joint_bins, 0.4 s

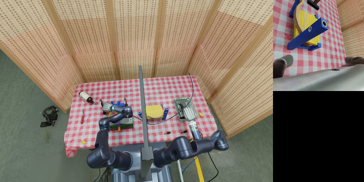R joints 7 -76 5 -83 -94 94 1, 357 -337 209, 54 64 -55, 74 -5 67, 96, tips -15 68 141, -24 151 148, -30 76 98, -43 78 82, -58 81 72. L joints -72 -114 -58 -56 -9 101 44, 507 243 110, 60 -18 -78, 28 96 0, 29, tips -3 91 118, 15 115 147, 17 78 90, 32 83 76, 51 85 69. Camera -151 23 1282, 56 -2 -83, -7 -100 -2

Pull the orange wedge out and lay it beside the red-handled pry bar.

128 128 128 128 128 128 128 255 128 128 128 128 128 128 128 128 128 128 128 128 128 128 128 133 133 128 109 127 139 130 96 128 128 128 128 128 128 128 128 128 128 128 128 128 128 128
